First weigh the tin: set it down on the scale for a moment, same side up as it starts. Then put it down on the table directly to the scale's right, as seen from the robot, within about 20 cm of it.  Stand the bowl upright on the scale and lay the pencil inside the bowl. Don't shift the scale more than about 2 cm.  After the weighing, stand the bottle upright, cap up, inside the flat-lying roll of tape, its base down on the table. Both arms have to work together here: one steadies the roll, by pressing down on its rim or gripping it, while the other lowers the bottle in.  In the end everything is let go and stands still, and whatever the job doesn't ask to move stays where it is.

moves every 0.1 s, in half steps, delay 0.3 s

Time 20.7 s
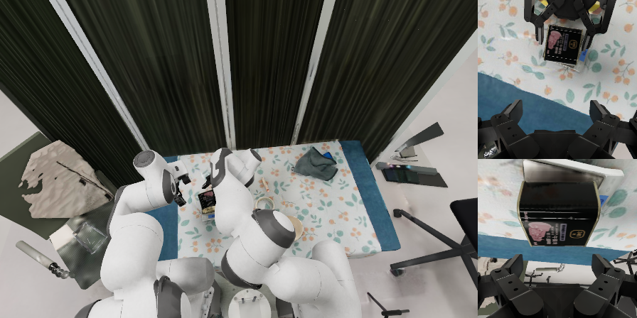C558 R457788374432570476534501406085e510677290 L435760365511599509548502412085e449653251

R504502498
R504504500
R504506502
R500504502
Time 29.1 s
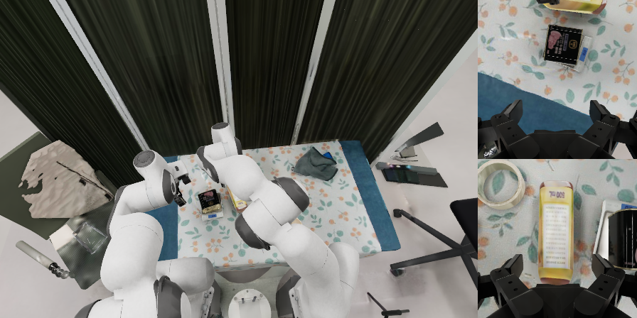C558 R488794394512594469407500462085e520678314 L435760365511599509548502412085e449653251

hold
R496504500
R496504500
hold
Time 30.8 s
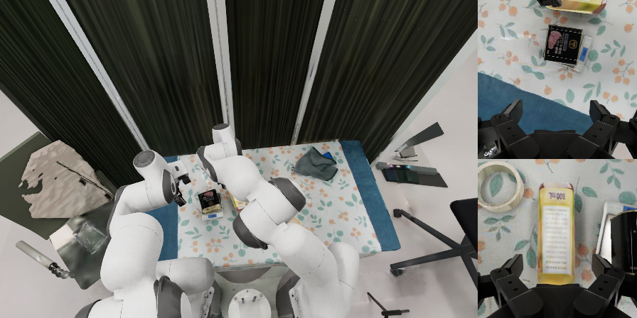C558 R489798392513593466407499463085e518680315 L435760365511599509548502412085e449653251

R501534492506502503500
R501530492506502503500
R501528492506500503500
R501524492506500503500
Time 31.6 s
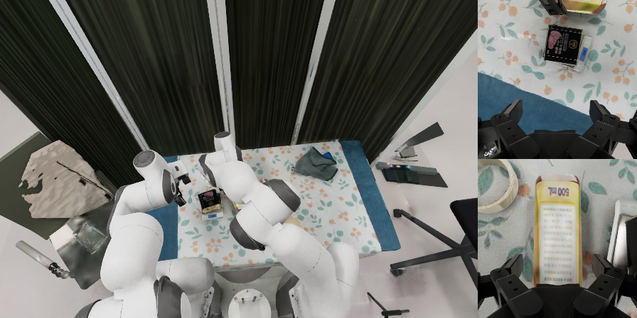C558 R491807389514593465407500463085e516683316 L435760365511599509548502412085e449653251

R500520496
R500516496
R498514496
R498512496
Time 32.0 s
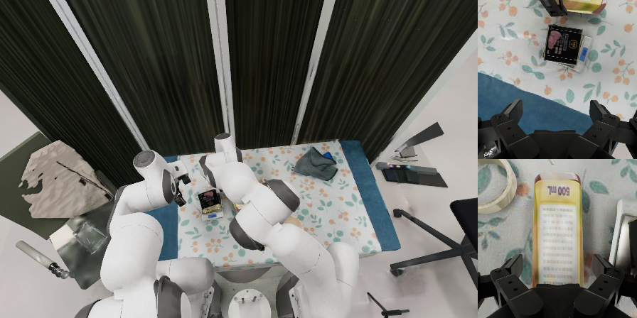C558 R491808389513593465407500463085e516683315 L435760365511599509548502412085e449653251

R498512496
R498510496
R500504496
hold
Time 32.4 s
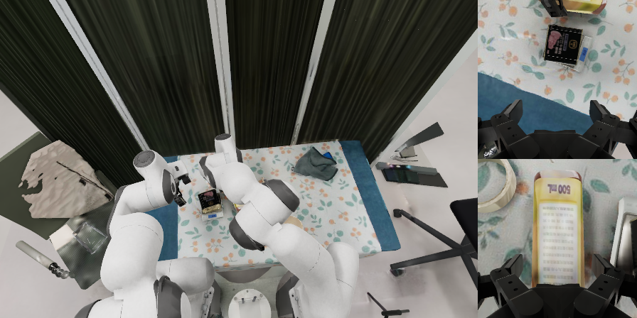C558 R491809389513593466407500463085e516684315 L435760365511599509548502412085e449653251

R498494498
R498492498
R498492498
R498494498
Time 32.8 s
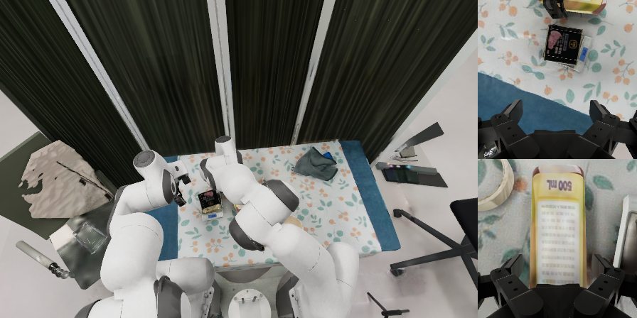C558 R491811388513594468407500463085e516684315 L435760365511599509548502412085e449653251

R500496498
hold
hold
hold
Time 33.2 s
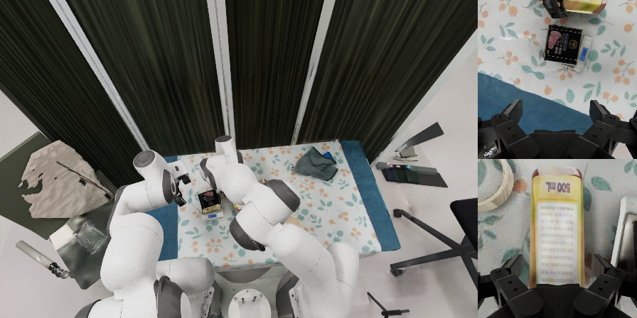C558 R491810388512594468407500463085e516683315 L435760365511599509548502412085e449653251

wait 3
R500500502500500500460
R500500502500500500460
R500500502500500500460
R500500502500500500460
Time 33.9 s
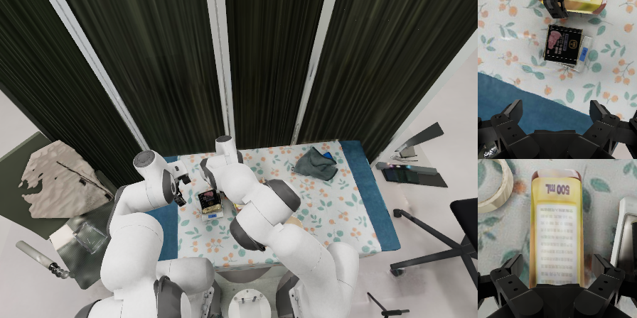C558 R491810388512594468407499463083e516683315 L435760365511599509548502412085e449653251

R500500502500500500460
R500502502500500500460
R500502502500500500460
R500500502500500500460
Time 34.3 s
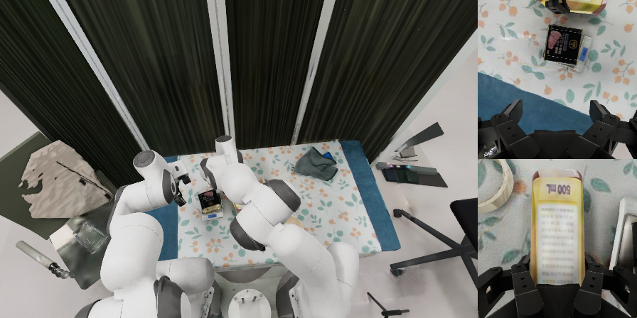C558 R491810388512594468407499463054e516682315 L435760365511599509548502412085e449653251

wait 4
R500474502
R500446502
R508418503
R516390504
R524374499
R527388493505488507490
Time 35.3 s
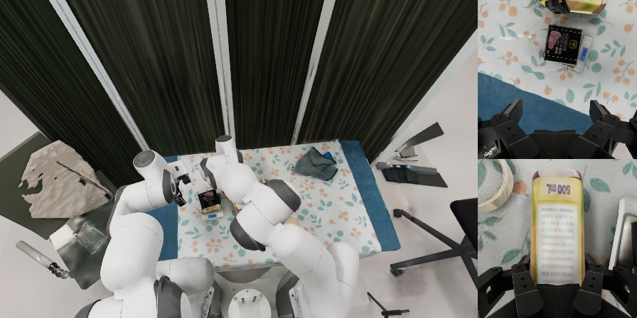C558 R491809388512594468407499463054e517682315 L435760365511599509548502412085e449653251

R529410489513476513490
R534432484518466518490
R538448482522460523490
R542454483523458525490
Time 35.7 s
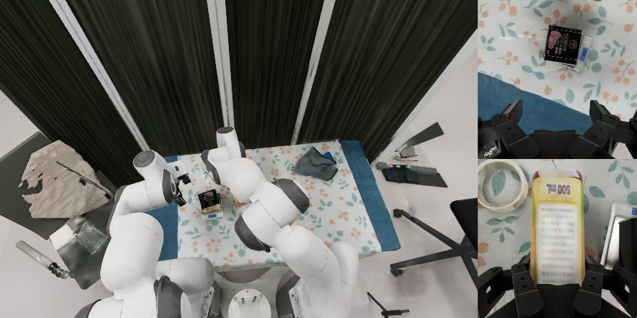C558 R492796392510595471408498460054e521676312 L435760365511599509548502412085e449653251

R544456483525458527490
R546454485525458527490
R546454485525456527490
R546454485525456529490
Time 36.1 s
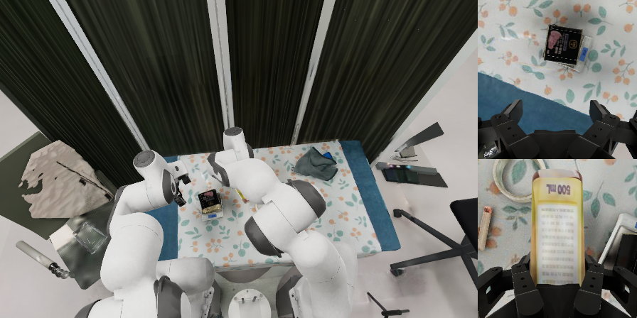C558 R496791393504599483418494443054e529667307 L435760365511599509548502412085e449653251

R544456487525456529490
R542458485525456531490
R538460484525458531490
R534462484527458533490
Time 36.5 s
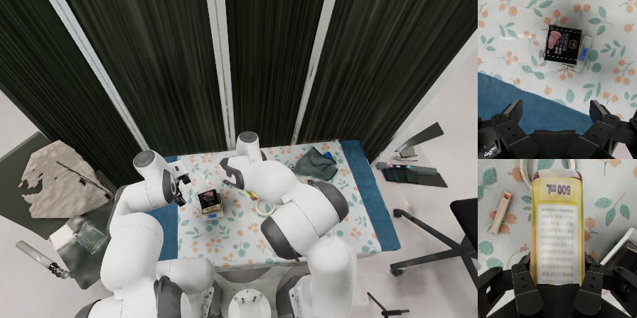C558 R503788393494600496433493426054e539659303 L435760365511599509548502412085e449653251

R528462481527458533490
R525464477526462537490
R523464476524468541490
R523464472521474547490 L517520506502504496500
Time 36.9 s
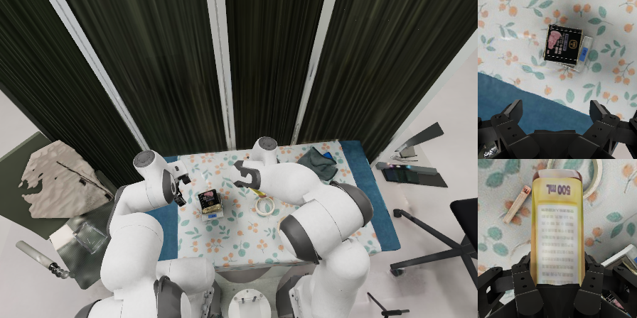C558 R509785393481598506451496413054e550654300 L435760365511599509548502412085e449653251

R523464472518480552490 L537540512505506494500
R519466474517484550490 L556560520509510493500
R511466473513486546490 L570576522511512491500
R505466474511486544490 L576584521511512489500
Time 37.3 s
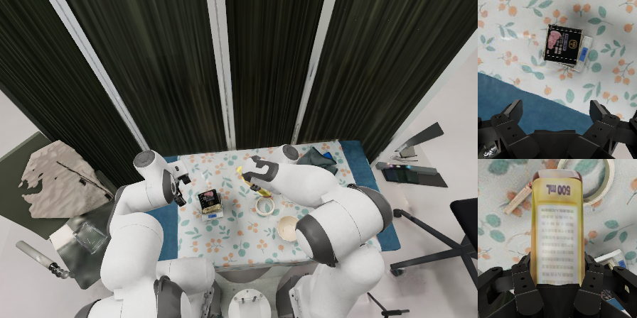C558 R514783390462592511466497406054e558652298 L435761365511599508547502412085e448653252

R494466481508490535490 L559566515509510491500
R494466481508490537490 L555564514509508493500
R492466479508490539490 L556564518509508491500
R494468477509490541490 L562568521511510491500
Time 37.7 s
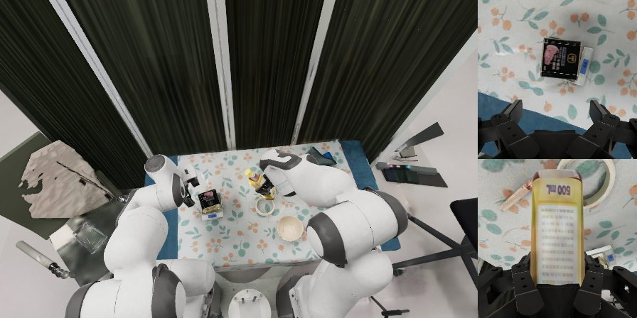C558 R519783386445582514472498404054e564650297 L444770369515598511542504409085e445651259

R496468481508492535490 L549558513509508493500
R500468480508492539490 L541558513507508495500
R498466478509490543490 L535550512507506495500
R498466478509492543490 L533546514509506495500
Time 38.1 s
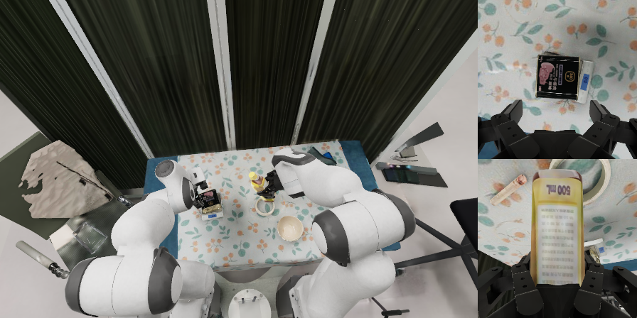C558 R520782383434574514476497403054e567650297 L453778371519597514538506408085e443649268

R499470488508494533490 L521532510506502497500
R499472488508494535490 L515526510504502498500
R497474488508492537490 L509518509504500498500
R497476488508492537490 L509514511506500497500
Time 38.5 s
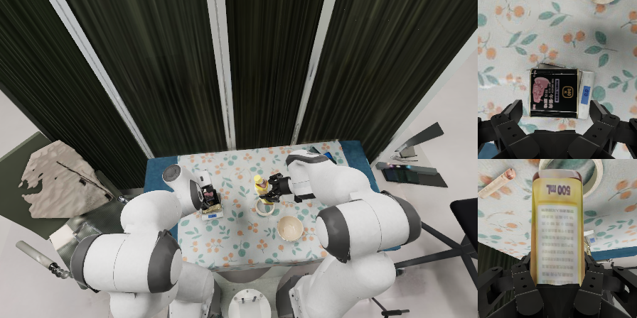C558 R522781379423563513480497402053e569650297 L459785373522596515535507406085e443648278

R503482492507494531490 L507512511506500497500
R503484494507496529490 L503508508
R501482494507496529490 L501506506
R499482494507494529490 L499502506
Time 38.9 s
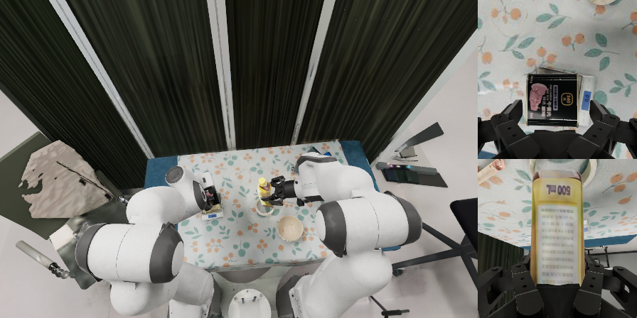C558 R523779375415551512484497401053e569651299 L461787373523596516534508406085e443648282

R500482496507496527490 L497502506
R502482498505496525490 L498500504e510500503
R500482504506498519490 L498500504e510500503
R497480508504498515490
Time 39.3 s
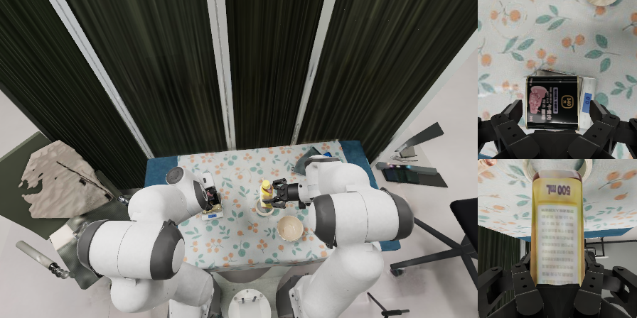C558 R524779373410543511487498401053e566652303 L461788374523596516533508406085e443648284

R495478511503500512490 L496502502
R492474513503500512490 L496502502
R492474513503500512490
R492474513503500512490
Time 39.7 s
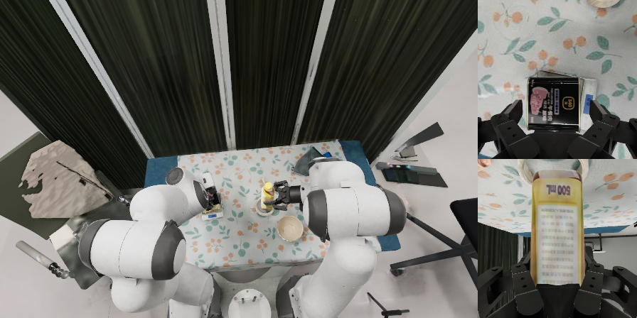C558 R525780371408539510488499401053e564653306 L462788374524596518534509406085e444648284

R495478511503500510490
R495486509501500506490
R495494506
R496498502
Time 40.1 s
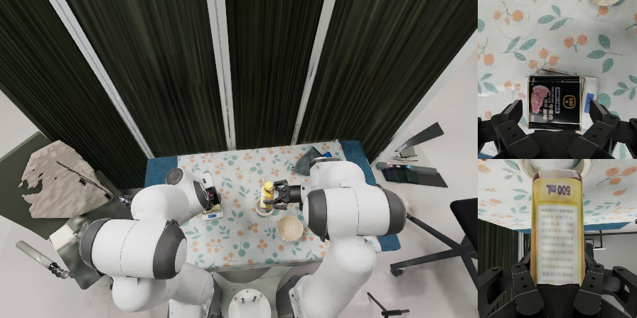C558 R525778372407536511488499401053e564653306 L461788374523596518534509406085e444648284

hold
R498502498
hold
hold
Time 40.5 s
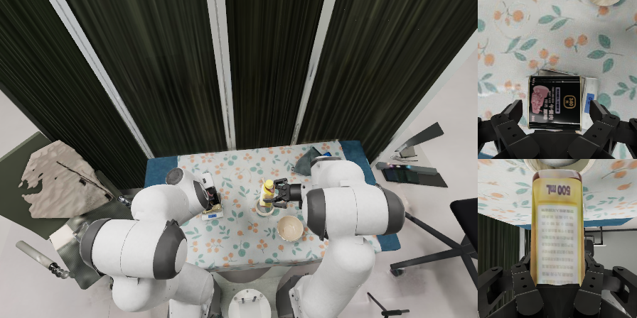C558 R524777373407534511488500401053e564654306 L461788374523596518534510406085e445648285

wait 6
L502520498
L502538498
L502538498
L500542502
L499540508
L497530510
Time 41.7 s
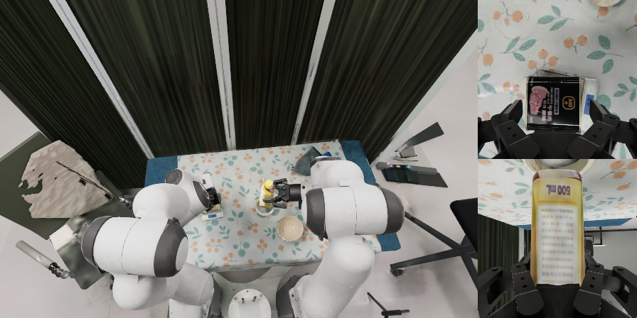C558 R524777373407534511488499401053e564654307 L461790374524595518534509407085e445648287

L496520514
L494510515
L494504517
L494500519
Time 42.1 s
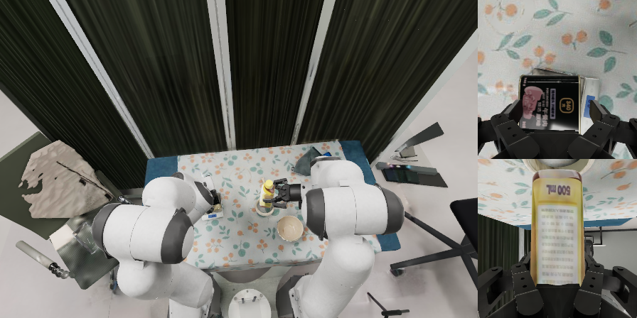C558 R524777373407534511488499401053e564654307 L462795374524595518534509406085e447649293

L494500517
L494502515
L495504511
L495508511
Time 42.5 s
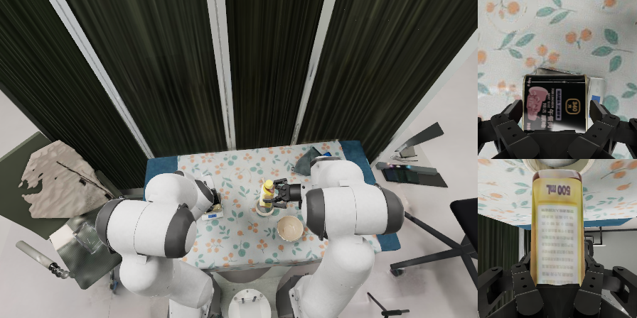C558 R524777373407534511488499401053e564654307 L461796376524595518534509406085e448649296

L495510511498502500500
L494512513494502499500
L495514511486500496500
L497514512481500494500
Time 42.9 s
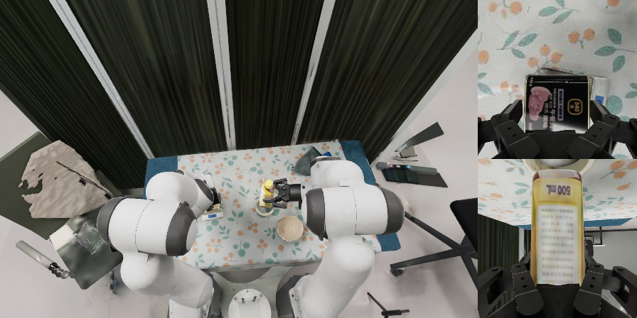C558 R524777373407534511488499401053e564654307 L461796377523596518534509406085e449649297

L495510509482500496500
L493506509488498497500
L495504506492498499500
L496502502494498499500
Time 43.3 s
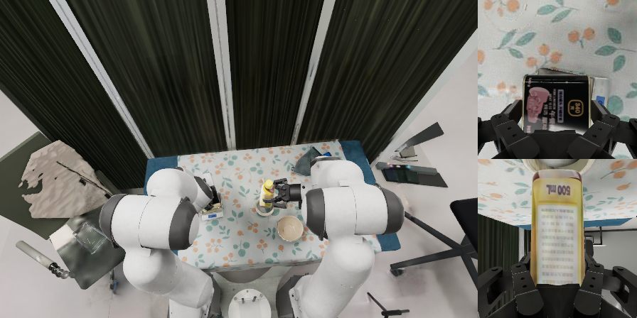C558 R524777373407534511488499401053e564654307 L461798378525596513533504406085e449650300

L496502502
hold
hold
hold
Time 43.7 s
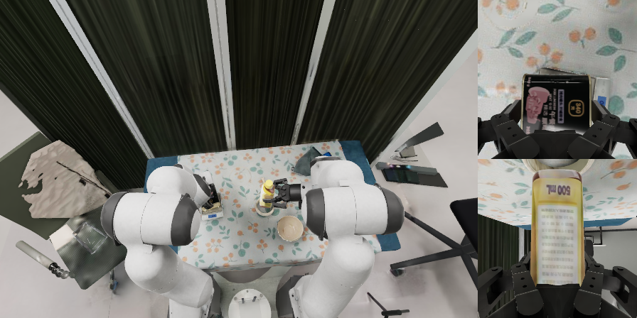C558 R524777373407534511488499401053e564654307 L460799378526596511533502406085e449650302

hold
hold
hold
hold
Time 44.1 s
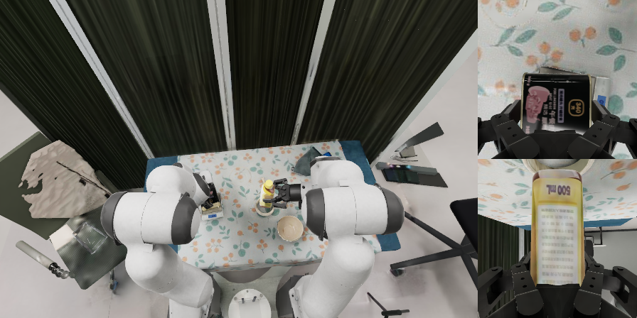C558 R524777373407534511488499401053e564654307 L460799379526596509534500406085e449651302

L500498500500500500460
L500498500500500500460
L500500498500500500460
L502500498500500500460
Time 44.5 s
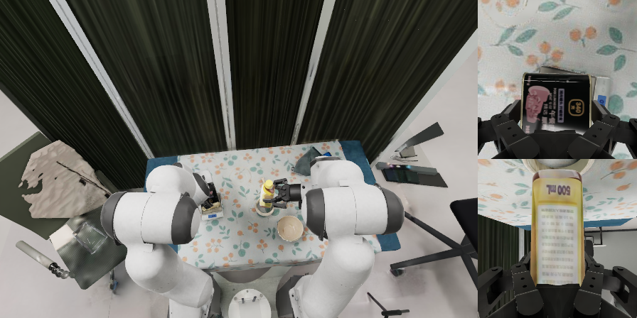C558 R524777373407534511488499401053e564654307 L460799379526596509534500406085e449651302

L502500498500500500460
hold
hold
hold
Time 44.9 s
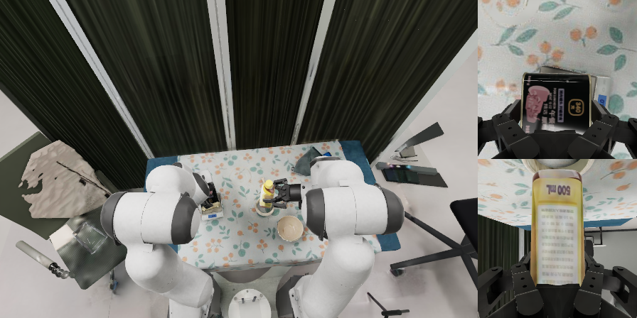C558 R524777373407534511488499401053e564654307 L460799379526596509534500406084e449651302

hold
L504474498
L506448499
L541424494502506500490
L575404494504510496490
L600416489507512495490
L610438484507514495490
L611462480505514494490
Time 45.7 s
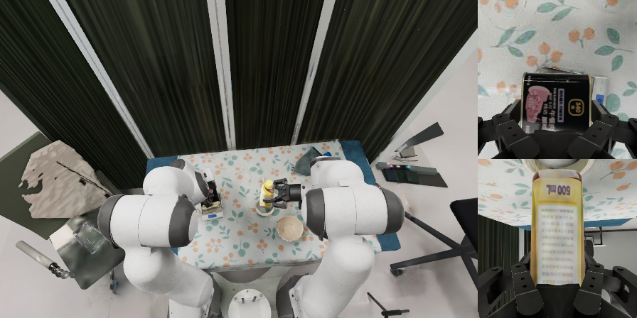C558 R524777373407534511488499401053e564654307 L462795379524597506532498405084e448650299

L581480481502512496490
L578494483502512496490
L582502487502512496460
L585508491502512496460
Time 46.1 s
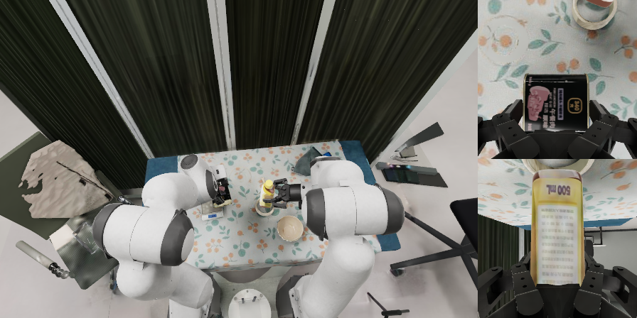C558 R524777373407534511488499401053e564654306 L476788378526596506525499403079e448649292

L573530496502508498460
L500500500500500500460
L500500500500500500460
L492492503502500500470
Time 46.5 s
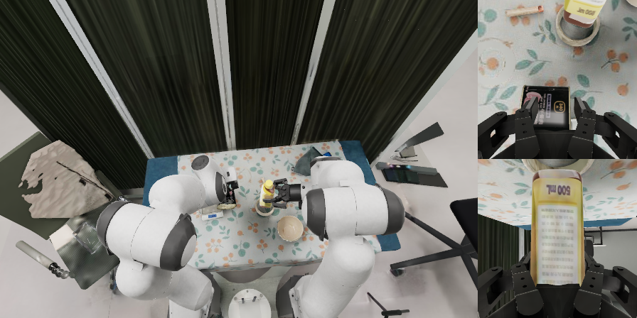C558 R524777373407534511488499401053e564654306 L487788376527596504519499402043e449649292

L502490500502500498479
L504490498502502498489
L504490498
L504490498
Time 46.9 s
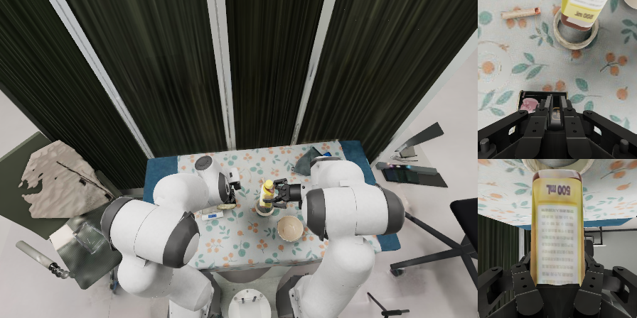C558 R524777373407534511488499401053e564654306 L488789375527596503519498402007e451649294

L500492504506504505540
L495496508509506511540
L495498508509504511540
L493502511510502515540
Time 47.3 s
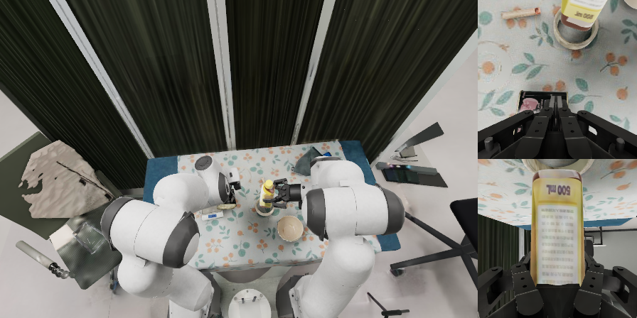C558 R524777373407534511488499401053e564654306 L488789375527596503518498402003e451649294

L489504513512502517540
L485506510512502517540
L485510508510502515540
L485512504509502513536
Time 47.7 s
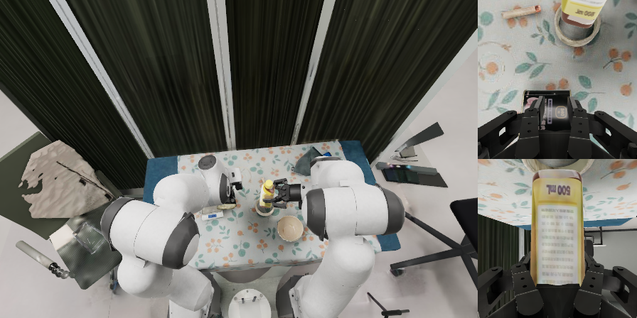C558 R524777373407534511488499401053e564654306 L488788377521598505515502401035e451649293

L490512503507500509527
L494510501506500505518
L496510502506500503509
L496510502
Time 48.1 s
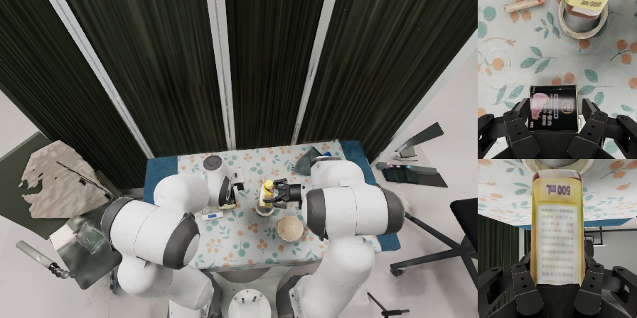C558 R524777373407534511488499401053e564654306 L487788378514599509513507401071e451649293

L496510500
L496510500
L498508500
hold
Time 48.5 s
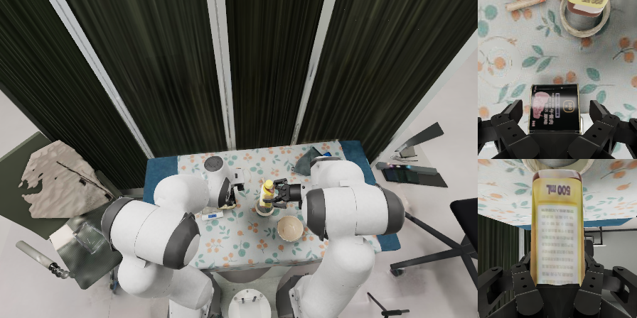C558 R524777373407534511488499401053e564654306 L486788379513599510513509401085e451649293

hold
hold
hold
hold
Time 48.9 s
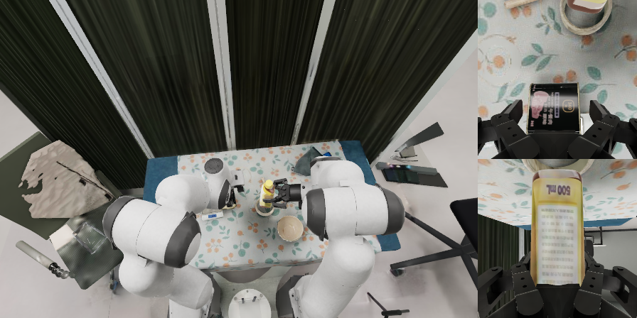C558 R524777373407534511488499401053e564654306 L486790378512599511513510401085e452649294

L500498500500500500492
L500498500500500500492
L500498500500500500494
hold
hold
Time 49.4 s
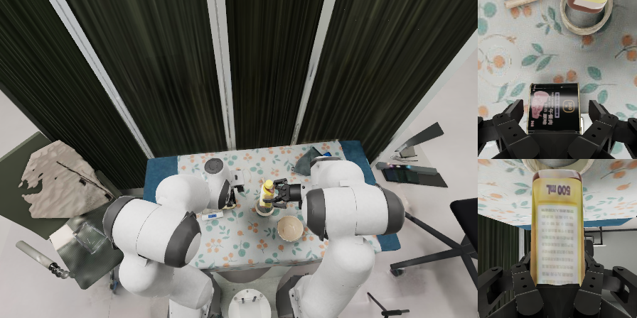C558 R524777373407534511488499401053e564654306 L486790378512599511513510401080e452649294

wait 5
L500498500500500500509
L500498500500500500509
L500498500500500500506
hold
hold
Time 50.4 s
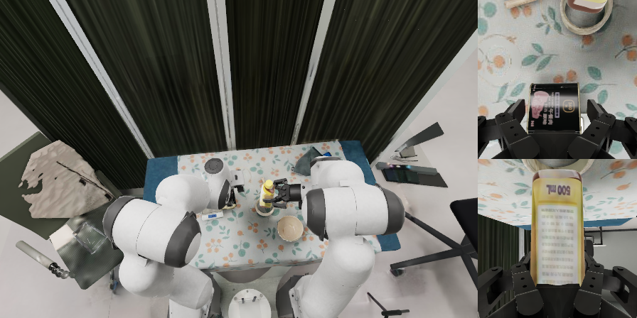C558 R524777373407534511488499401053e564654306 L486790378512599511513510401082e452649294

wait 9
L494520497
L490538497498500504500
L490538497
L488546501
L485550504
L487540509
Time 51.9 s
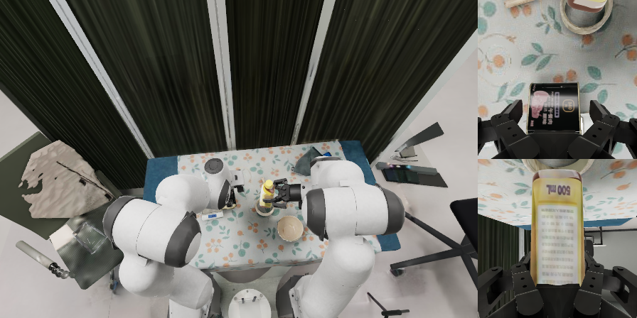C558 R524777373407534511488499401053e564654306 L485790378512599511513509401085e452649295

L491532511
L492522517
L496516522
L497512526
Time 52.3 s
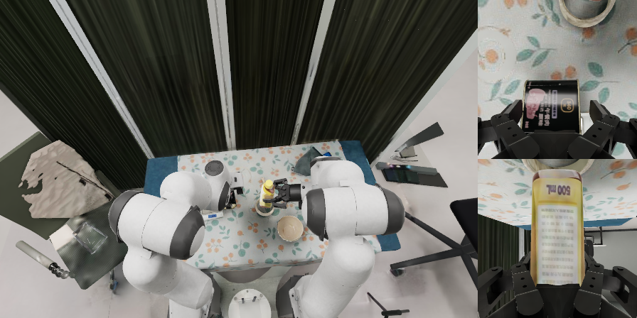C558 R524777373407534511488499401053e564654306 L484795378510599510513509401085e453650298

L497512526
L495516524
L494520519
L494524517498502498500
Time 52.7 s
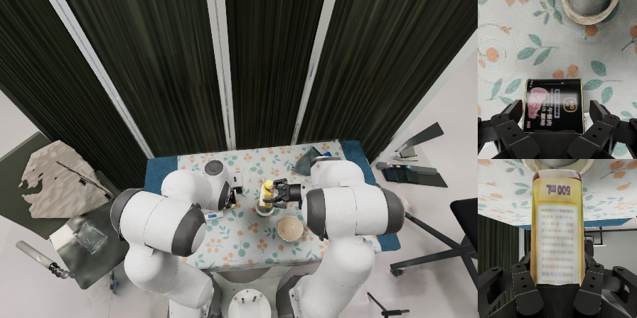C558 R524777373407534511488499401053e564654306 L483795379510599510513509401085e454650300

L494524517496500498500
L492528517488498497500
L492530515482496496500
L494526513482498496500
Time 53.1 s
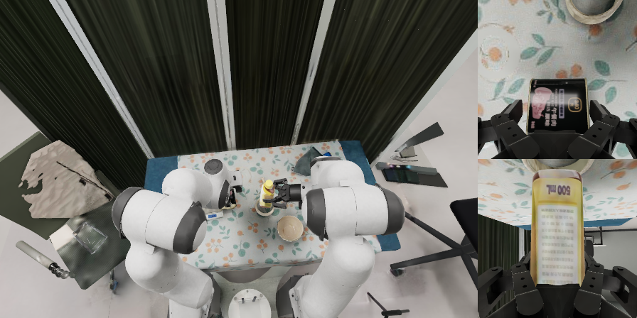C558 R524777373407534511488499401053e564654306 L483796380510599510514509401085e454651301

L496524514488500499500
L499522512492502499500
L499520508
L497520506
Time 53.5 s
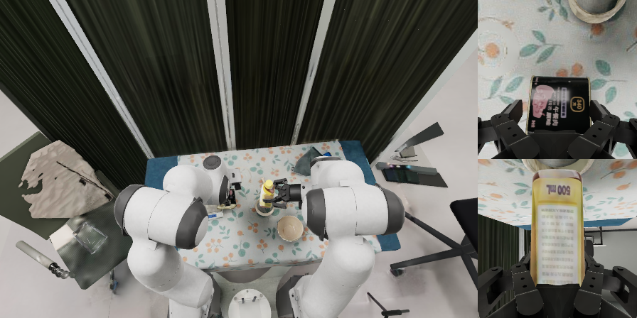C558 R524777373407534511488499401053e564654306 L482797381511599505516503401085e455651303

L497520506
L497518506
L497518506
L497514506
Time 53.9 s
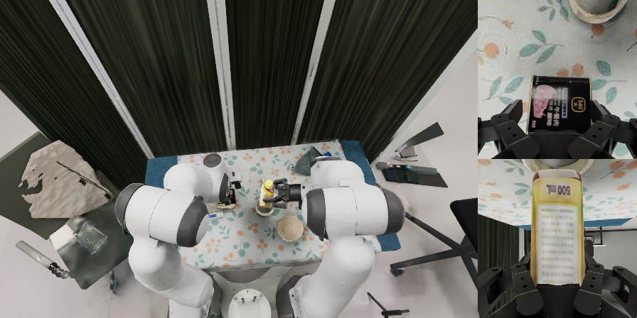C558 R524777373407534511488499401053e564654306 L482798382511599503516501401085e455652305

L497510506
L498506504
L498502504
hold
